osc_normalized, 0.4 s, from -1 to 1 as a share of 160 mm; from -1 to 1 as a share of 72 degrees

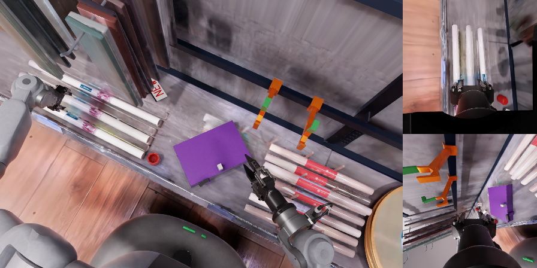R 431 -42 313, 52 78 -35, -34 -18 -92, 49. L 403 670 72, 26 13 -96, 97 -2 26, 48. Camera 181 -19 1291, 26 13 -96, 45 -89 0

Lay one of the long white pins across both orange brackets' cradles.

[-0.042, 0.161, -0.341, 0.052, 0.131, -0.196, -0.02, 0.000, 0.002, 0.001, 0.000, 0.000, 0.000, 0.01]
